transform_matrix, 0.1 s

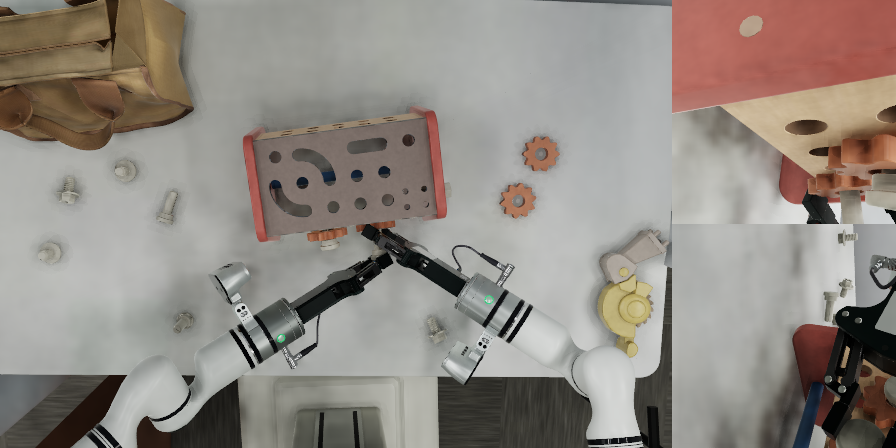R 375 -56 86, 48 80 -37, 12 36 93, 48. L 336 -53 93, 44 -82 -37, 16 -33 93, 25. Camera 489 4 858, -13 0 -99, 0 -100 0
right matrix: -0.871 0.120 0.477 0.375 0.486 0.359 0.797 -0.056 -0.076 0.926 -0.371 0.086; gripper: 0.048
left matrix: 0.882 0.161 0.443 0.336 0.471 -0.328 -0.819 -0.053 0.014 0.931 -0.365 0.093; gripper: 0.025

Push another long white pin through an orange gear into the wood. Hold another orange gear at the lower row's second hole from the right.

right gripper: 0.038
left matrix: 0.883 0.160 0.441 0.338 0.469 -0.328 -0.820 -0.053 0.013 0.931 -0.365 0.092; gripper: 0.013
